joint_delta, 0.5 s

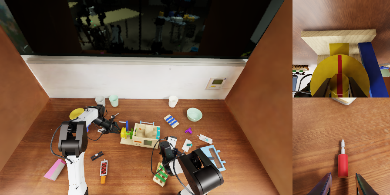R joints 21 94 16 37 31 23, 321 -217 27, 78 -24 -58, -30 -96 1, 24. L joints -1 127 95 -65 45 -78, 392 125 76, -10 -72 -69, 99 -15 1, 18. Camera -57 -32 886, 69 -3 -73, -1 -100 3

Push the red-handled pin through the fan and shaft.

R493519504518493493501 L500500500500500500486
